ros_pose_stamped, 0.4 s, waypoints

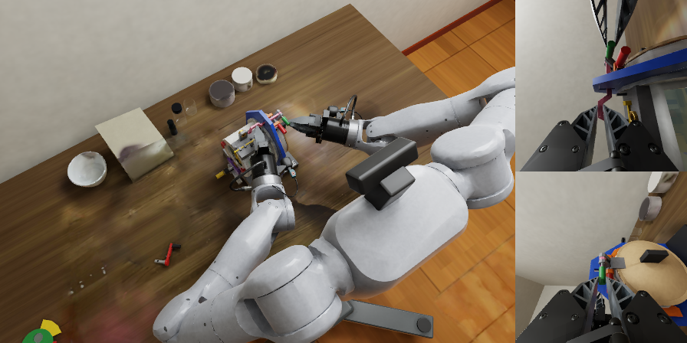R 386 -110 214, 70 71 -1, 0 -2 -100, 10. L 413 -7 232, 91 -42 -3, -2 3 -100, 8. Camera -34 286 1134, 35 -23 -91, -56 -83 0
right_pose: {position: {x: 0.3863, y: -0.1099, z: 0.2143}, orientation: {x: -0.659, y: 0.267, z: -0.272, w: 0.649}}
right_gripper: {position: 0.0101}
left_pose: {position: {x: 0.4133, y: -0.0070, z: 0.2320}, orientation: {x: -0.379, y: 0.608, z: -0.585, w: 0.380}}
left_gripper: {position: 0.0079}

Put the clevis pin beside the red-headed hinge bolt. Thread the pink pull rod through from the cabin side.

right_pose: {position: {x: 0.3937, y: -0.1103, z: 0.2142}, orientation: {x: -0.658, y: 0.268, z: -0.272, w: 0.649}}
right_gripper: {position: 0.0000}
left_gripper: {position: 0.0000}
